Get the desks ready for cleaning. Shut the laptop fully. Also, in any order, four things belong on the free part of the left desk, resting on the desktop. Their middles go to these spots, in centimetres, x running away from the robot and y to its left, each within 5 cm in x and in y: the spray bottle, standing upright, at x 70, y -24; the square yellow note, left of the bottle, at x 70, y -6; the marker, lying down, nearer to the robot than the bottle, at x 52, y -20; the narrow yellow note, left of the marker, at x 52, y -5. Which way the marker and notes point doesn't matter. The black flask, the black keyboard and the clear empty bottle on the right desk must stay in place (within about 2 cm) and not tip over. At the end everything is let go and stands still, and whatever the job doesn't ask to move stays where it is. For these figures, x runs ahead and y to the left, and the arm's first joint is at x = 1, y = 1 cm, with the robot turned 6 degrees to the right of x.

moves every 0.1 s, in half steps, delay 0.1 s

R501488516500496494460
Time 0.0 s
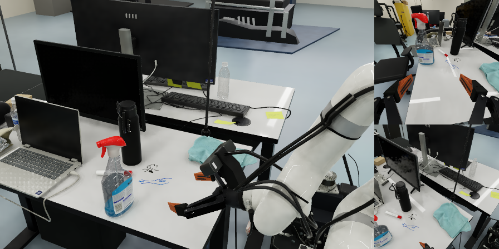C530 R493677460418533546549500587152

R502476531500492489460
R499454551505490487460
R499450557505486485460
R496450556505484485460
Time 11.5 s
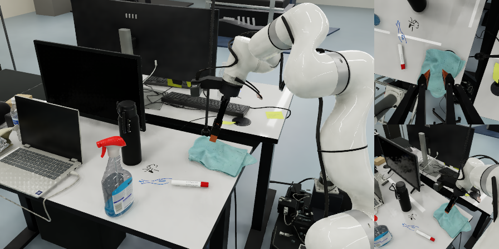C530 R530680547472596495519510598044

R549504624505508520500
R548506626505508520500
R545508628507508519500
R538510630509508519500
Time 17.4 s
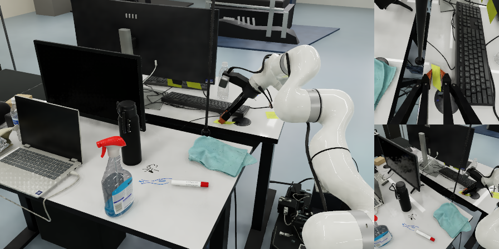C530 R542699611445582517530500595028

R514440457500488500490
R513422432501480501490
R503426398500470500490
R492440378500464500490
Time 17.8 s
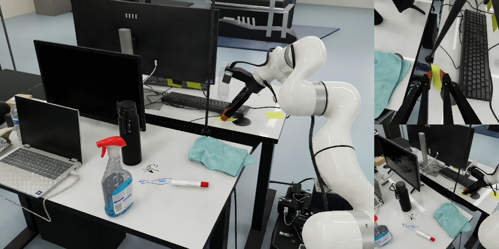C530 R543687597444582509515499599028

R478456366499464499490
R468466362499464499490
R461476360499464501490
R460480362499464501490
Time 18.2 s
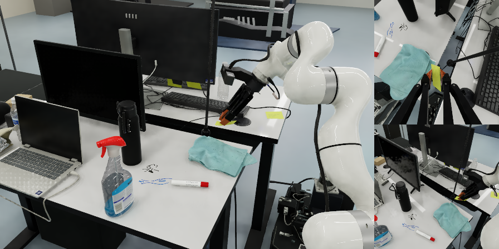C530 R537681571443582494488499599028

R455486363497466500490
R454488364499466499490
R451492364500466500490
R448494364500466500490
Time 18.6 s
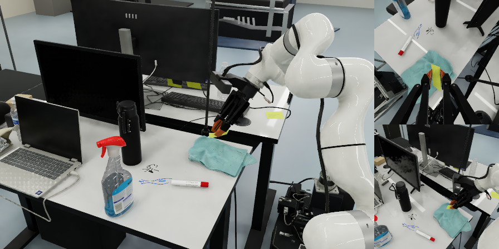C530 R527679544447582480464499593028

R447500366499468499490
R445502367499468499490
R445504367500470500490
R445506370500470500490
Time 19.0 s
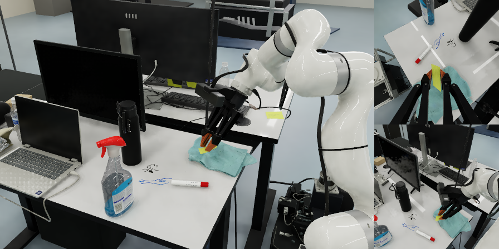C530 R516680517453582468444500583028

R444510371500470500490
R444514371500472500490
R444518371500472500490
R444520374500474500490
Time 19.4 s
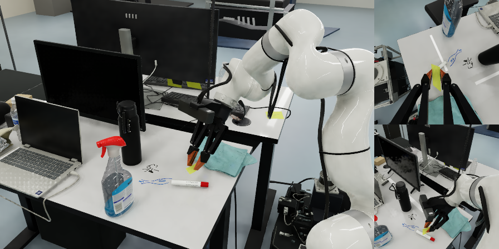C530 R505683495460582460429500571028

R444526377499474499490
R445532378499476499490
R453538396500480500490
R463538411500484500490
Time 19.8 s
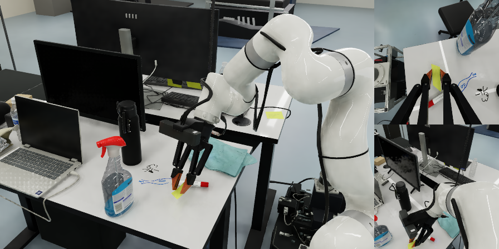C530 R493691468468582453417500556028

R475536439500490500490
R484534460500494500490
R493528479
R496522487
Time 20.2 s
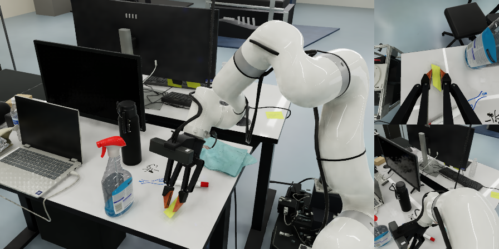C530 R489697459471583452414500551028

R497510494
hold
hold
hold
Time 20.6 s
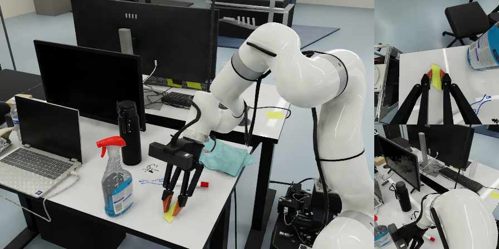C530 R488699458471582451414500551028

R500494503499500501540
R500490503499500501540
R500478511499500501540
R495466518496500501540
R478456543484502509538
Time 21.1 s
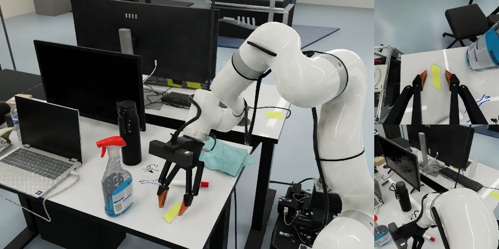C530 R488696458471581450414500551072

R460454563473504515526
R443458579464508520511
R427456586458508526500
R424458583458506529500
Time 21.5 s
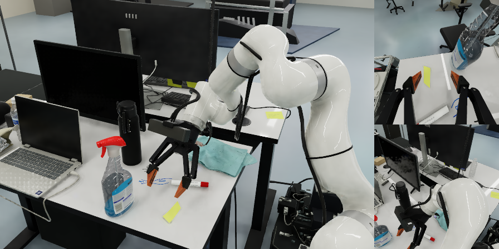C530 R479686469460564435416501554104

R423456576461504529500
R432460559470502523500
R442468547475502518500
R455478526484502512500
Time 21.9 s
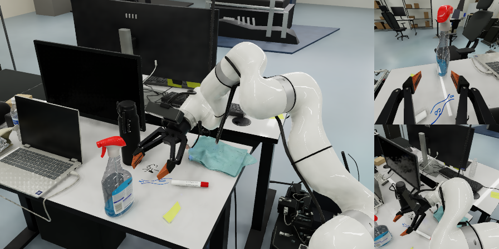C530 R463676482448534422417501556104

R467490512491500508500
R482494504
R494498503
hold
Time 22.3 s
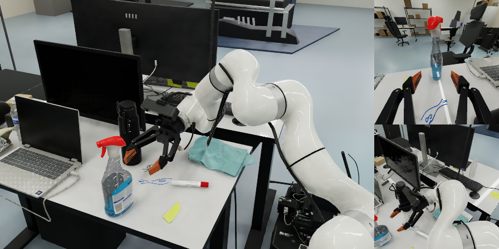C530 R458675483447529421417500556104

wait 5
R489506483500502500500
R478512465500504500500
R465520440500504500500
R458524430499504499500
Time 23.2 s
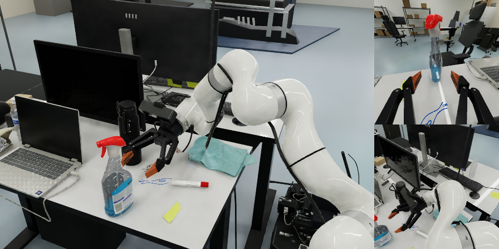C530 R454676478444529422419499558104

R455526424
R455526427
R466520441
R476516457
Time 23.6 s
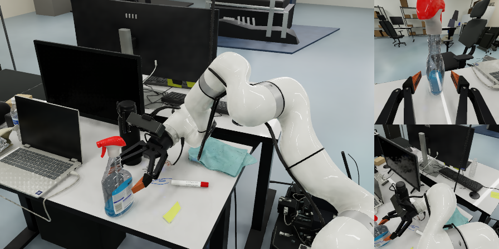C530 R445681464444529422419500559104

R489508480
R497504491
hold
hold
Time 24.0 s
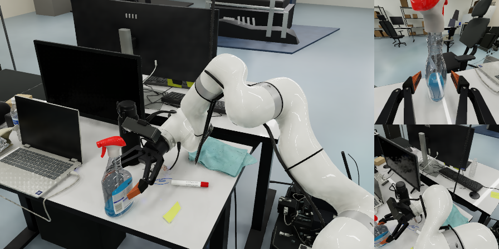C530 R444682462444529422419500559104

R500500497501500501460
R499500499501500501460
R500500500500500500460
R500500500500500500460
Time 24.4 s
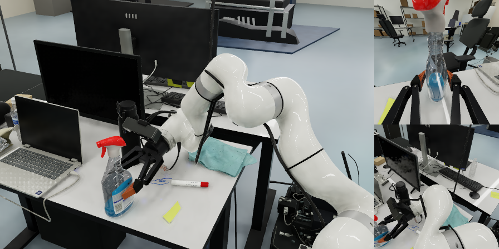C530 R444682462444529422419500559064

R500500500500500500460
R500500500500500500460
R503486506500502500460
R507470513
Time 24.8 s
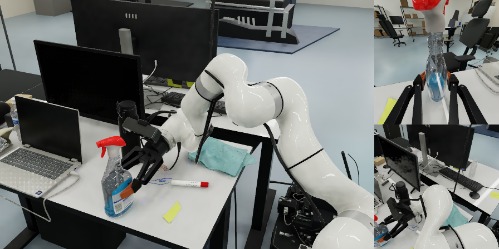C530 R444682462444529423419500559063

R520466544500510500490
R534472570500516500490
R548486597500522500490
R555494610500526500490
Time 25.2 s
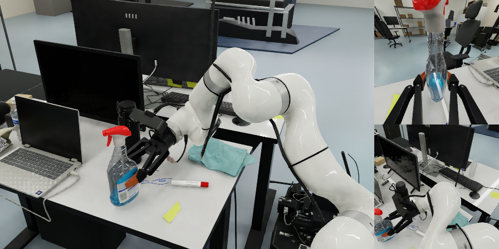C530 R450677474437529428425500566063

R558498619500530500490
R555498619501530501490
R549498616501530501490
R545496614499532501490
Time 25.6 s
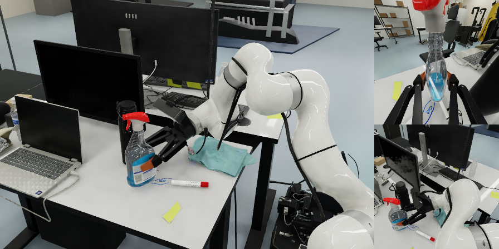C530 R460677499423529444441500581063

R534500597499528501490
R526508583500524500490
R514516556500516500490
R510522537500510500490
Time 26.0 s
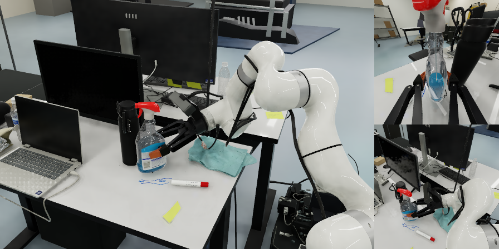C530 R465678514415529457455500589063

R505524517
R504520510
R503510506
R503502506
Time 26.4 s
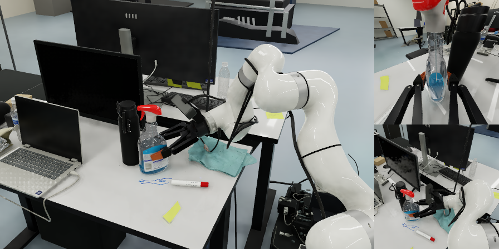C530 R466682517413529459457500590063

R501500504
R501500504
hold
hold
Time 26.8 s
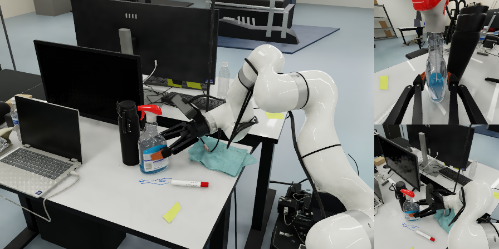C530 R466682518413529459458500591063

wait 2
R504498502500502500540
R507494504500502500540
R521488508499500499537
R531484512499500499517
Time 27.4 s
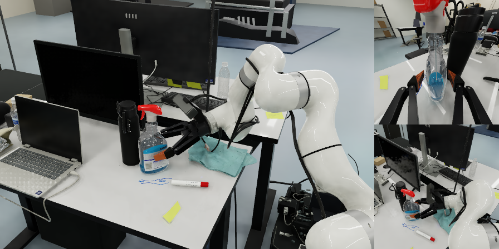C530 R468682519413529460458500591100

R553472530499504499500
R573468539499506496500
R593468555497512491500
R603472565495518489500
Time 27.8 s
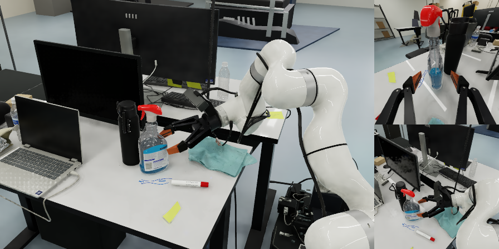C530 R479677525412531463462502592103

R607482575493522487500
R606490576493524487500
R604496580493528484500
R603498582492532483500
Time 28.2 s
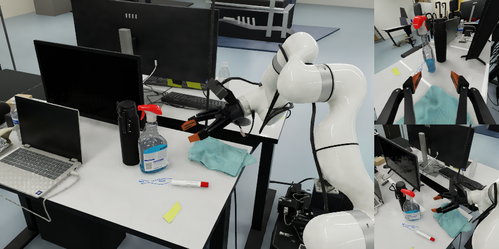C530 R504675543411539478481511597103

R600502585492534483500
R600506585493534481500
R598506586495536483500
R597504587495538483500
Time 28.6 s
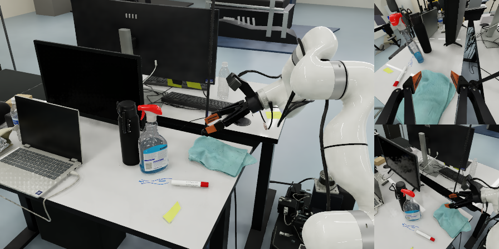C530 R524676561413550498508517598103

R595508589493540484500
R594508590495540483500
R595508592495542483500
R595506592496542484500
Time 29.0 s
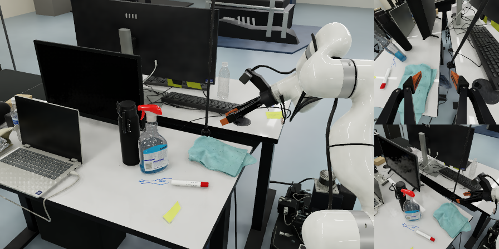C530 R544679580423560520539520590103

R595508589496542484500
R594508590498542483500
R594506590499544484500
R595506592500544486500
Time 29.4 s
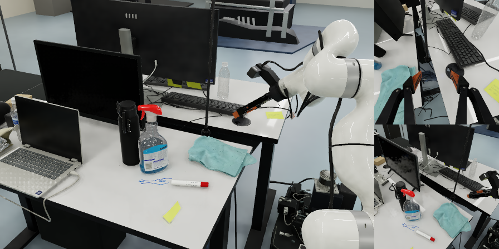C530 R561681597438568538564516575103

R597510587500544486500
R597510587500546486500
R594508584502544487500
R588508581505542487500
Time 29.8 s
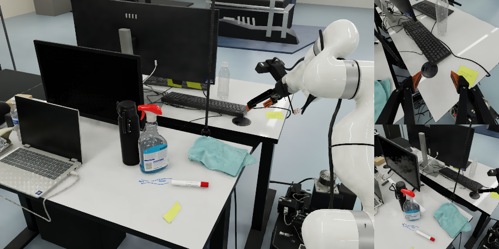C530 R582683615461573556587509549103

R572510567506536489500
R557508554506530492500
R537510536504520496500
R522512526503512497500
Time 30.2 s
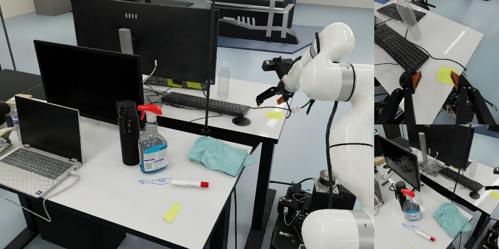C530 R598685628481573566597501526103

R508510512
R498504504
R496498501
R494500500
